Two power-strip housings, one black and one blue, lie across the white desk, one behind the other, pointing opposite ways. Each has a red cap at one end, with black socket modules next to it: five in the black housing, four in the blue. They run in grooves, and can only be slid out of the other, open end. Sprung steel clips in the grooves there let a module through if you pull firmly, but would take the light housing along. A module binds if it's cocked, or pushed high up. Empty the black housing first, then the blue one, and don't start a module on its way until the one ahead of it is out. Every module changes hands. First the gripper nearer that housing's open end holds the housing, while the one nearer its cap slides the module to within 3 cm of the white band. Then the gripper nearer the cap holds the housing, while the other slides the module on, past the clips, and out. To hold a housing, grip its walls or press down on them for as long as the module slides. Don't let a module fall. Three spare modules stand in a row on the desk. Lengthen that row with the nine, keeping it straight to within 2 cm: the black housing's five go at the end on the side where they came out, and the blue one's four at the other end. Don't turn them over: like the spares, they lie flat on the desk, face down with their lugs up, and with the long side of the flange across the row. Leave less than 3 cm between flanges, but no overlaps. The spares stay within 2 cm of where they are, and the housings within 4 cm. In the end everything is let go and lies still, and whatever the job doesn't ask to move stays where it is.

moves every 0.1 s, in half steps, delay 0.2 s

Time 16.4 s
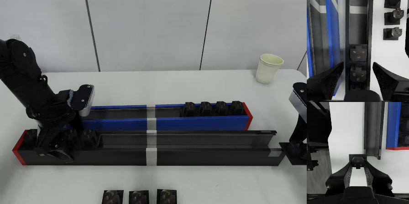C540 R573589315476597497502504600032 L456600332526596496497496400082

R345520445506506502490 L534440505
R345538468507506504490 L546448505
R343552484507506504490 L555458503
R360562495503506503490 L549470501
R378564499503506503490 L541478501
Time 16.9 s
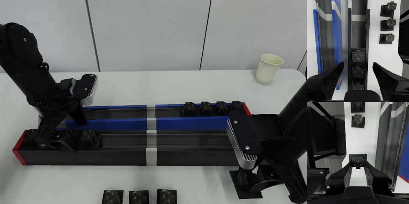C540 R542593301478598496499504600032 L459593332526597495497496400082

R417550506505506505490 L529484502501498496467
R448540508505506505490 L520486503501498496467
R473524507505506505490 L516488502501498496480
R484516506503504503490 L514490502
R489508503 L514490502
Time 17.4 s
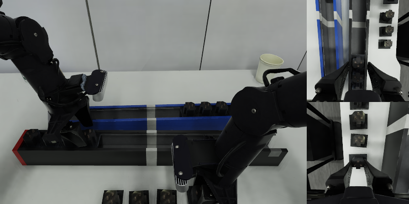C540 R525604300479598496500504600032 L464591332525597496497496400050

R492504500 L514490502
R492502500 L514490502
R491500502 L514490502
R493500502 L514490502
R493500502 L512492501
R493500502 L508494500
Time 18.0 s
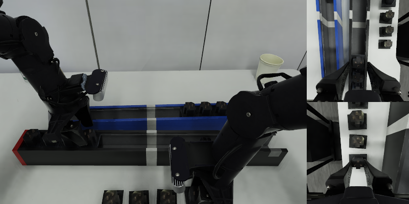C540 R524606301479598497500503600032 L464591332525597496497497400049

R493500502 L506494500
R493500502 L504496499
R494500500 L502496501
R496502499 L502496501
L502496501
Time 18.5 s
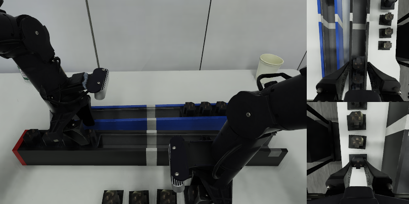C540 R524606301478598498501503600032 L465590332526596496498497400049

L502496501
L502496501
hold
hold
hold
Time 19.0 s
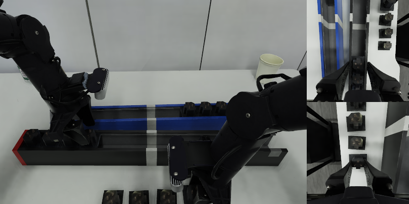C540 R523606301478597498501502600032 L465590332526596496498496400049

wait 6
R500504500
R501508498
R501516496
R501520496
R501518498
R500514500
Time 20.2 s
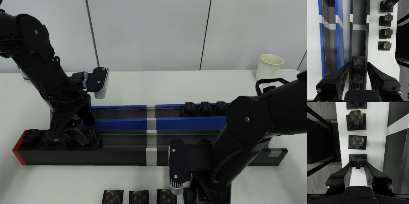C540 R523607300478597498503503600032 L465590332527596496498497400049

R500508500
R501508498
R503506497498498499521
R503506497498498499521
R503506497499498498514
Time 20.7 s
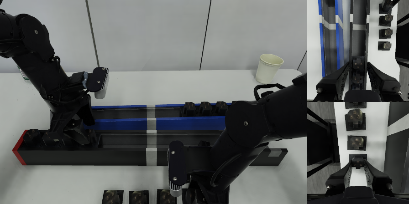C540 R523609301477597499503502600034 L465590332527596496498497400049

hold
hold
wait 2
R502490501
R502480501
R510454501501498502500
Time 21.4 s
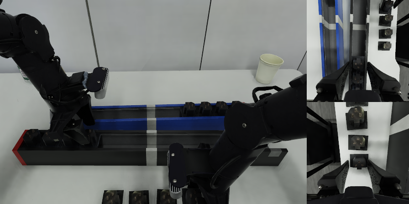C540 R523610300477597498503503600051 L465590332527596496498497400049

R516430502
R533420517500500506500
R550420537500502506500
R561440571500502506531
R563458596500500506531
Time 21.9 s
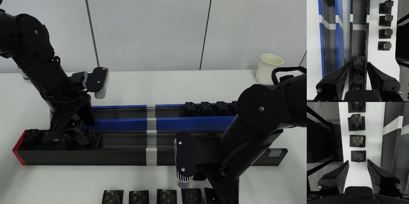C540 R526601301476597498503502600051 L465590332527596496498497400049

R562474615500498506518
R559488618
R547494592
R536496566
R520496533
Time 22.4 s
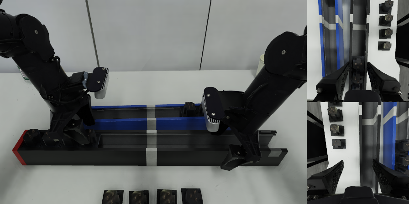C540 R538595323473596500504501600081 L465590332527596496498497400049

R509494513
R502494501
R501494498
R501494498
R501494498
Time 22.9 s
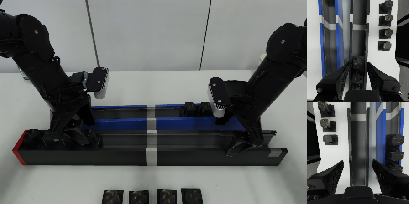C540 R542595329473596499503502600081 L465590332527596496498497400049

R501494498
R500494500
R499496502
hold
hold
hold
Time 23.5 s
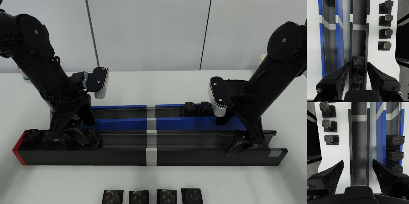C540 R542595329472596498503503600081 L465590332527596496498497400049

R501508502 L500506500
R503520505 L500510500
R504536507 L502518501
R504548507 L502528501
R505546505 L500530500
R503538503 L500530500
R501524502502500501470 L500524500500498500473
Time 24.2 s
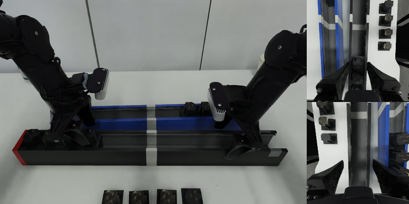C540 R542599329472596497502504600081 L466591332527596496498497400049

R502514501502500501469 L499518498500498500473
R502508501502502501482 L499516498500500500486
R502508499502502499490 L499516498498500501491
R502508499502502499490 L499516498498500501491
R502508499502502501490 L499516498498500501491
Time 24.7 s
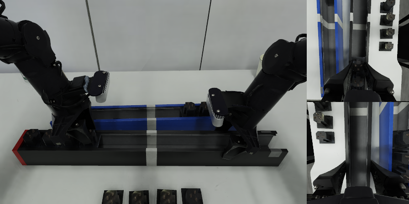C540 R542602329471596497502504600062 L466592332528596497498497400032

R502504499 L507516498
R502500499 L517516498
R502498499 L546514498
L571514497
L594514499
L604514500
L603514502
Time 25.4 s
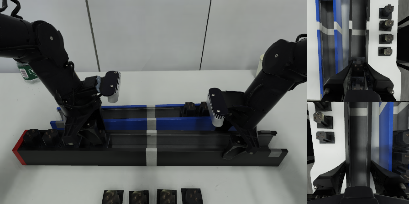C540 R542602329471596497502504600062 L473592332528596496497497400032

L601514501
L589514500
L577514498
L554514500
L535516501
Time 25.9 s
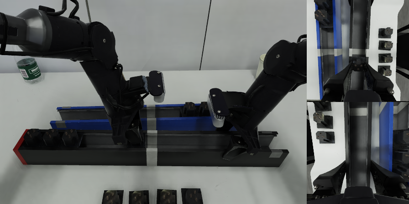C540 R542602329471596498503503600062 L494592332528596496498497400032

L516516500501498504540
L506514502501498504540
R499498502501500498521 L502512501501500504540
R499498502501500498521 L501508502501500502519
R499486502501498498515 L489506501499500502506
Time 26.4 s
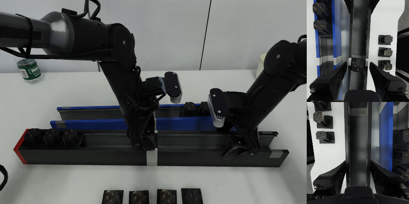C540 R542602329471596498503503600064 L500593332527596496499497400069

R499476502 L479504500
R489460501 L446504502
R477450500499498496500 L417504500
R449450498 L388504500
R424456496497498495500 L375504501
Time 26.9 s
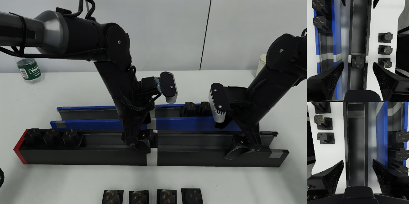C540 R542598330471596500504502600082 L496592332526596496498496400082

R398472495498498493500 L370504504
R383486495498498493500 L368504505
R375500495496498493466 L377504503
R375508495496500493466 L385504502
R387510496496500493479 L415504499
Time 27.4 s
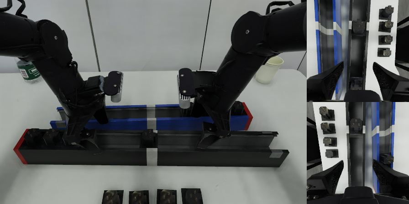C540 R524591331473596501504500600075 L470592332527596495499495400082

R398508495496500493500 L440504498
R426508496495500495500 L471506494
R449508496 L488506492
R476508497 L496506491
R490508497 L498506491
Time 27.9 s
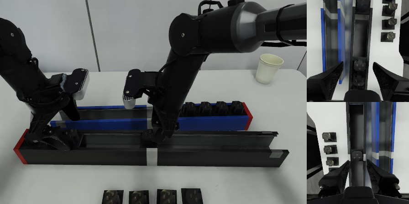C540 R502591330475597500504501600048 L455592333528596498499498400082

R499508498 L498506491
R501508498 L498506491
R501508498 L498506491
R501508498 L500504492
R501508498 L501502496
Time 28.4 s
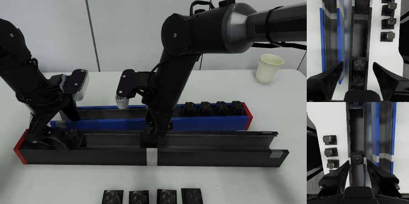C540 R501591330475597499504502600048 L455592333528596497499498400082

R501506498
hold
hold
hold
hold
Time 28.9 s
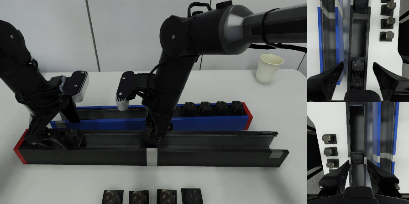C540 R501592330477597498504503600048 L455592332528596496499497400082

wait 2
R496500499 L500510500
R492500498 L501522502
R490504497 L503538503502502501500
R490506497 L502552507
R494514498 L502550507
R496522501 L502542507
R498522501 L501526504
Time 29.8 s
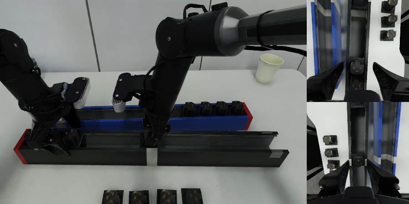C540 R499593329477597498504503600048 L455597332528596496498496400082

R499524502 L501516504
R499516502 L501512502
R499510502 L501510502
R499506502502502501473 L501510502499502502469
R499506502502502501473 L501510502499502502469
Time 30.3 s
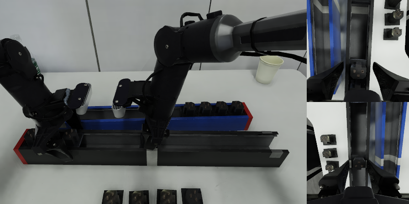C540 R499596329478598497504504600048 L455600332528596497498497400082

R500506500502502501485 L501510502500502500483
R500506500502502501490 L501510502500502500491
R500506500502500501490 L501510502499502502490
R500506500502500501490 L501510502499502502490
R510506501 L501506502
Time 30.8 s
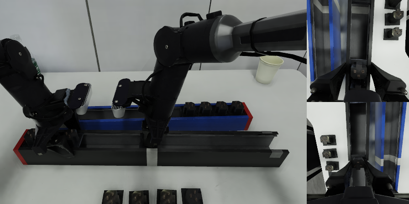C540 R499596329478598497504504600032 L455600332528596497498497400062

R523506500 L501502502
R552506500 L501502502
R580506497 L501500502
R612506500 L499500502
R629506498
R637504498
R642506498
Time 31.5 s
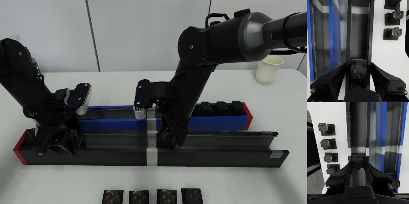C540 R512596329478598498504502600032 L455600332528596496498497400062

R642504498 L498502501
R642504498
R634504495 L498500501
R628504494 L496502501
R618502493 L496502501
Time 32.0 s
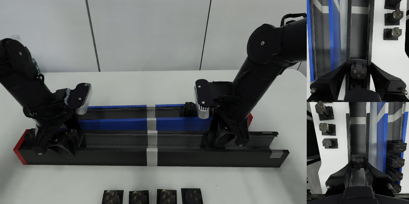C540 R540596329478597498504503600032 L455600332528596496498497400062

R610502493 L496502501
R602500493 L496500501
R596502491 L496502501
R589502491 L496502499
R584502490 L496500499
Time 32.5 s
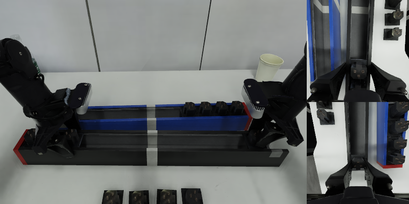C540 R562596330477597499504502600032 L455600332528596496498497400062

R575502490 L496502499
R571502491 L496502499
R562502492 L496502499
R557502497 L496502499
R542502497
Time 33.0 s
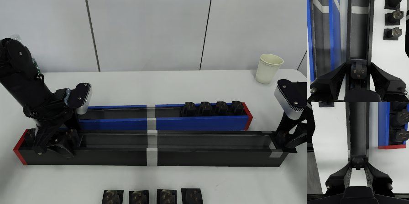C540 R577596329476597499505502600032 L455600332528596496498497400062

R530502498
R516502496
R509502496
R505502495
R504500495
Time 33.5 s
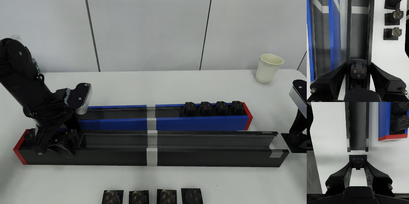C540 R584596329476597500504502600032 L455600332528596496498497400062

R504500495
R503500497
R503502497
R505502497
R503502497
R503502497
R505500497
R503500497
R503500497
R505494491 L500500500500500500521
R504486487 L500500500500498500521
R492472475 L500500500501496498514
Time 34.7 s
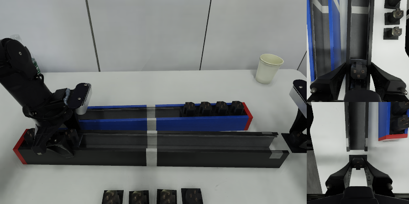C540 R584596329476597499504502600032 L455600332527596496497497400065

R479458465 L504498501499494498500
R444458447 L504492501499492498500
R414468435 L505486504499492498500
R392486427 L505472504501492496500
R383500426499500502490 L506458508501492496500
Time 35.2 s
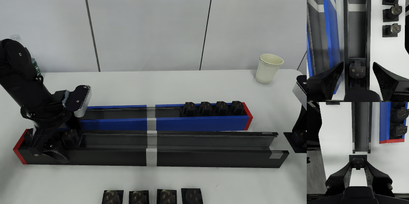C540 R579590324476597500504501600032 L454600331526596495493497400082

R380526430 L506448510503490497500
R379544435 L504444509501490496500
R379562442503504503490 L504454507501490496500
R378568448503504503490 L504462507501490496500
R393568460505504504490 L504474507501488498500
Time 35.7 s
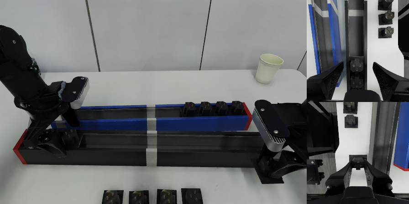C540 R556594308478597496500505600032 L454594331526596494492496400082

R409568469503506503490 L504482509501488498500
R443556482501506502490 L506486510503490497467
R469546493501506502490 L506488510503490497467
R488532499 L506488508503490497480
R496522499 L506488508503490497500
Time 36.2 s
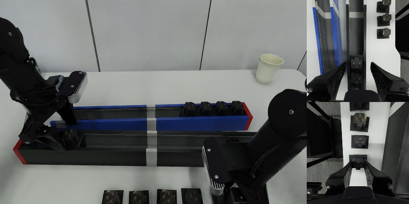C540 R537606300477597497499503600032 L454591331526596494493496400060

R501512498 L506488508503490497500
R501508498 L506490508503490497500
R501508496500500500521 L506490508501490496500
R501508496500500500521 L506492508501492496500
R501508496500500500514 L506494508501492496500
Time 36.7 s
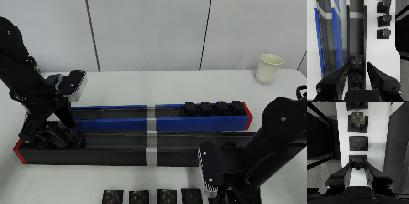C540 R536609300476597498502502600035 L454591331526596495494496400049

R503506497 L506494508501492496500
R503506497 L506494508501492496500
R503506497 L506494508501492496500
R503506497 L506494508501494496500
R505494497 L506494508503494497500
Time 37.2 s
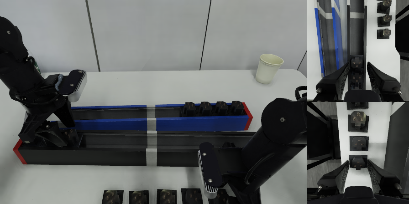C540 R536609300477597498501502600051 L454591331526596495494496400049

R507484498 L505494505
R511460497 L505496505
R515436498501502502500 L505496505
R518424517501504504500 L505496505
R520422534501504504500 L503498505
